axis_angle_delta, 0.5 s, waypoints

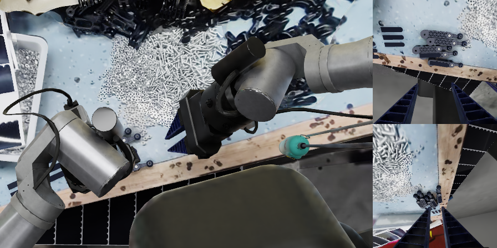R 269 -8 93, -9 53 -84, -99 5 13, 22. L 243 118 103, 0 0 -100, 19 -98 0, 61. Camera 128 3 1240, 15 -4 -99, -27 -96 0

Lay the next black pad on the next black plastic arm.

done
